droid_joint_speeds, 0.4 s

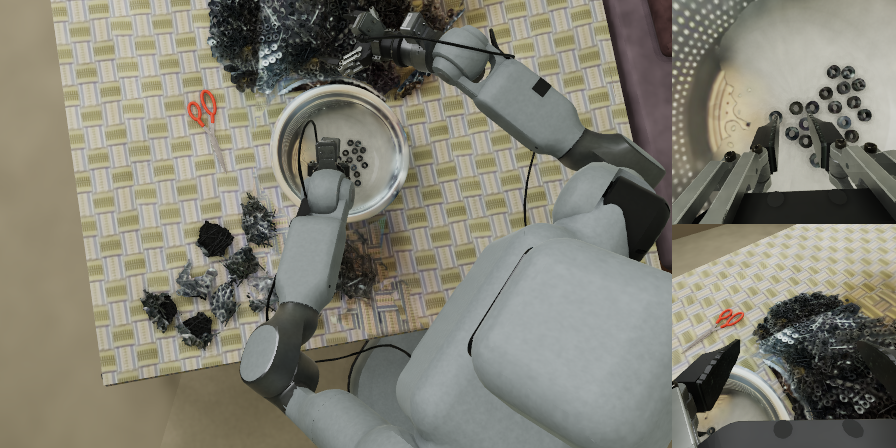R joints -74 59 42 102 25 -35 -16, 538 -362 257, 82 13 -56, 15 -99 -1, 100. L joints 21 -89 59 -60 -60 40 -15, 427 -194 19, 24 -33 -91, -81 -58 0, 26. Camera 216 101 1482, 8 -13 -99, -82 -58 1

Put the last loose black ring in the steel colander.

[0.00, 0.00, 0.00, 0.00, 0.00, 0.00, 0.00, 0.00, -0.44, 0.43, 0.30, -0.95, -0.92, 0.06, -0.67, 0.70]
